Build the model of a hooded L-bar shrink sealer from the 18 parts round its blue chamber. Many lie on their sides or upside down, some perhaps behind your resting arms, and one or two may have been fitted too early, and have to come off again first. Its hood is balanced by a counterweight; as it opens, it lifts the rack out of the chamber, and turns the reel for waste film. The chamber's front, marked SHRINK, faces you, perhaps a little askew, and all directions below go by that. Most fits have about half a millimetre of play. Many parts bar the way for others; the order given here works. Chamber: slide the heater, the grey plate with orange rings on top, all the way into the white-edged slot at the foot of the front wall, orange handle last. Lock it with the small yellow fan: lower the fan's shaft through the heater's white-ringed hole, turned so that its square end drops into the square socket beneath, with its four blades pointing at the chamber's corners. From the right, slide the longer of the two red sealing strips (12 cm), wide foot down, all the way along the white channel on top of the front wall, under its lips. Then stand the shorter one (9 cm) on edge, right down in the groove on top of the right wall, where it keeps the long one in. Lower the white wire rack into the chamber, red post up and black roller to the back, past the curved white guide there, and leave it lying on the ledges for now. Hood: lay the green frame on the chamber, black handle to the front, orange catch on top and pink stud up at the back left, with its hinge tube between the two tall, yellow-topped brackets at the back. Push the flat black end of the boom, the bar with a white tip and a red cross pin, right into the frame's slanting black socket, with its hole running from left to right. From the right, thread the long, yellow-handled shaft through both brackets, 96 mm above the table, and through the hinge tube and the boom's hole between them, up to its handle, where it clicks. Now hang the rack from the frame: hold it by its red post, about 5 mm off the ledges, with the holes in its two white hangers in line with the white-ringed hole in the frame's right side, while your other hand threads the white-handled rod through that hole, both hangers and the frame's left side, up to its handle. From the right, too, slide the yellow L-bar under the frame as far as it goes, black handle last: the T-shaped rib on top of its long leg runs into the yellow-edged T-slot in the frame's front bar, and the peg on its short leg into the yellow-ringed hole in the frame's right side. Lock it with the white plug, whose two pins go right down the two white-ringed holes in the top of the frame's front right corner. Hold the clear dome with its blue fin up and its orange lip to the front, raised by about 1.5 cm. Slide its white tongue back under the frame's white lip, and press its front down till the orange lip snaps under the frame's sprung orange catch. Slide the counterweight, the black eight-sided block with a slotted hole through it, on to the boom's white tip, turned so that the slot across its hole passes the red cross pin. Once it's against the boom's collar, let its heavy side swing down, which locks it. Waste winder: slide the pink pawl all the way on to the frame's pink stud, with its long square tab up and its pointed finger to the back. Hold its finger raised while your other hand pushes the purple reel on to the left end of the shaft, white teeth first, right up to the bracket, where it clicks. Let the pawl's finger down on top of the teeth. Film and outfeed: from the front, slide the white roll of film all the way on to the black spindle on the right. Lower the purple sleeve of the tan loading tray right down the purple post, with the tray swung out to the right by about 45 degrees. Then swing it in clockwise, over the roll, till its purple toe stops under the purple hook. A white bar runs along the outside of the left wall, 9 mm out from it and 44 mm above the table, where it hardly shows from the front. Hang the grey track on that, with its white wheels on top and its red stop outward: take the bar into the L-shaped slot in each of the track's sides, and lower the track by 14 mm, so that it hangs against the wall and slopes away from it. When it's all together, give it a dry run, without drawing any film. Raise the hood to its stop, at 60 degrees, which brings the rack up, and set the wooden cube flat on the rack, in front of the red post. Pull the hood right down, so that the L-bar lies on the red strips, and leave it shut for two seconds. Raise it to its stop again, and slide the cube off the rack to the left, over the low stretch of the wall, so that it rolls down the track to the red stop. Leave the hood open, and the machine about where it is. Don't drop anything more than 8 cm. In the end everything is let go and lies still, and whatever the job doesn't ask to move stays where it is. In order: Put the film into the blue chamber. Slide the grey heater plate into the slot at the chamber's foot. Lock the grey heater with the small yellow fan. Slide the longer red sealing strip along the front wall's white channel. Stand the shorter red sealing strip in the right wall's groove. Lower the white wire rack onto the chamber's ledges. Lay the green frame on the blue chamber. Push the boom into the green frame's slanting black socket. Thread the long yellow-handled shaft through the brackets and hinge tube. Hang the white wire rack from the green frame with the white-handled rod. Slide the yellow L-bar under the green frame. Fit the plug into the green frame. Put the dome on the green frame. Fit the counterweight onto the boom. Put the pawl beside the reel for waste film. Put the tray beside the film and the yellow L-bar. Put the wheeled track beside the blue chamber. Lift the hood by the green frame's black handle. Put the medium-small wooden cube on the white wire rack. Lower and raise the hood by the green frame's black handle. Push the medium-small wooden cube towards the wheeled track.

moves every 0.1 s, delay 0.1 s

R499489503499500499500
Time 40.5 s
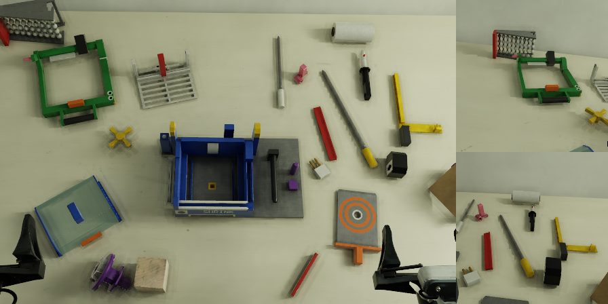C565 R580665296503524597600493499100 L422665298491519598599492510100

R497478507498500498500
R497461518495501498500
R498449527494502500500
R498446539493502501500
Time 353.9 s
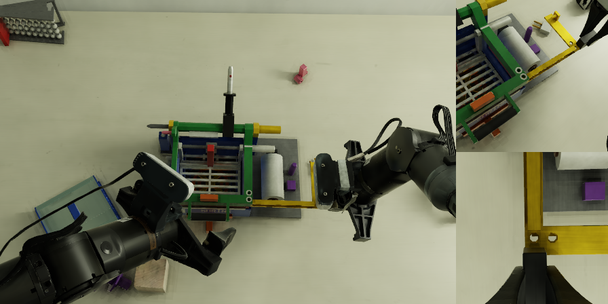C565 R553692315477597501503500600014 L499657300556569547576480439099

R489502503
R489502503
R489503503
R490503503501499501500
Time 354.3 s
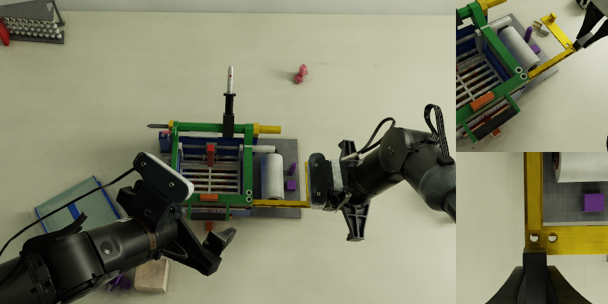C565 R551692315477597501503500600014 L499657300556569547576480439099

R489503502
R488503502
R488503502
R487503502
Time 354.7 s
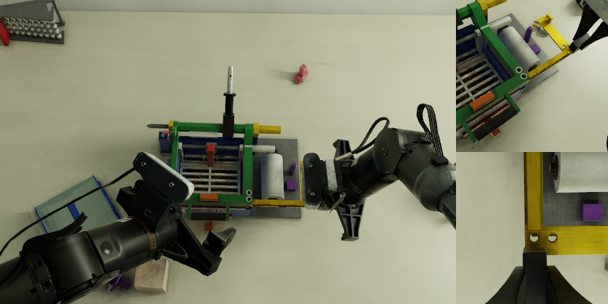C565 R549692316476597501502499600014 L499657300556569547576480439099

R487504502
R487504502
R487504502
R487503502
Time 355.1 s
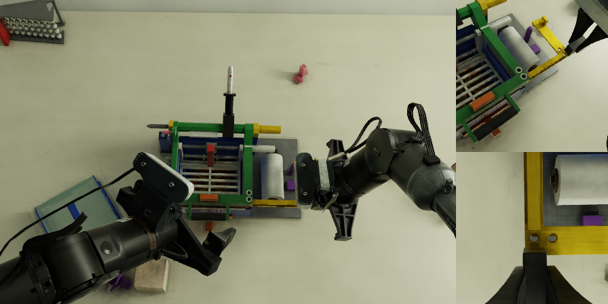C565 R546692316476597501503499600014 L499657300556569547576480439099

R488503501
R488503501
R487503501
R487503502
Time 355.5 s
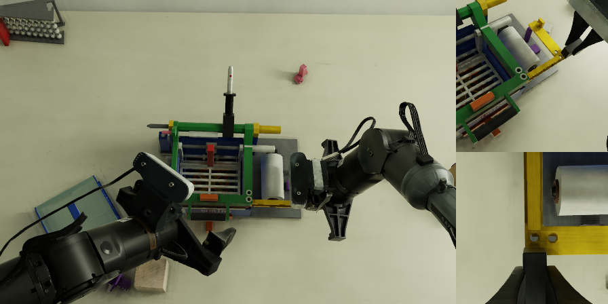C565 R544692316476597501503500600014 L499657300556569547576480439099

R486503502
R486503502
R485503502
R485503502
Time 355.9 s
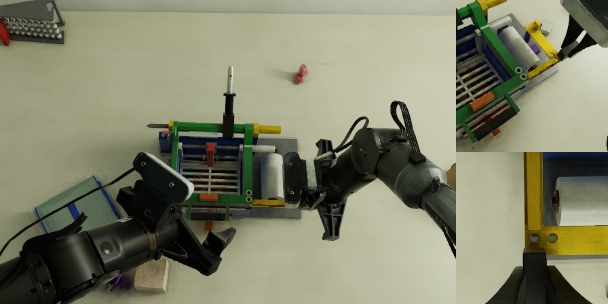C565 R541692316477597501503500600014 L499657300556569547576480439099

R485503502
R486503501
R486503501
R487503501
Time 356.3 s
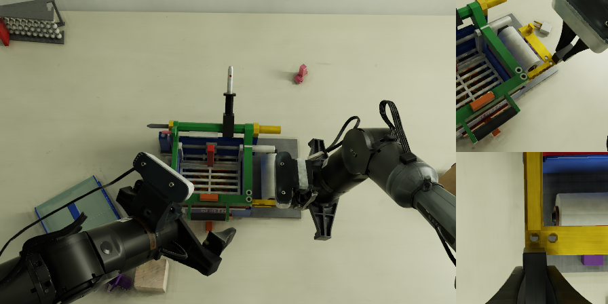C565 R538692316476597501503500600014 L499657300556569547576480439099

R487503502
R487503502
R487503502
R488503502
